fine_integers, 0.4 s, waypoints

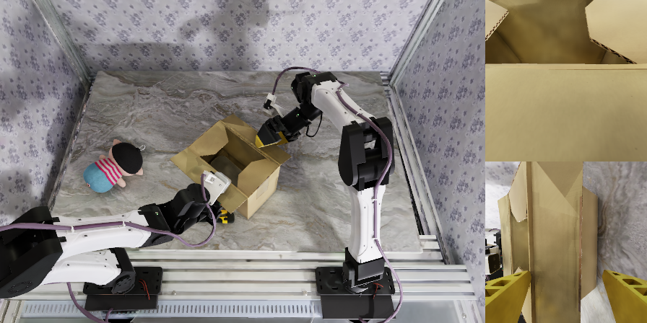R 356 -75 141, -26 72 -64, 51 -46 -73, 82. L 216 51 102, 66 -50 -56, -62 -78 -3, 4. Camera -164 -9 923, 51 0 -86, 0 -100 0
35556,-7511,14060,-21363,-7504,93,8218,21553,5054,10186,23957,-8653,12951,407

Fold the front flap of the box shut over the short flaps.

34605,-6577,22266,-21643,-8240,-968,8252,23179,3149,13071,23050,-8158,13741,336
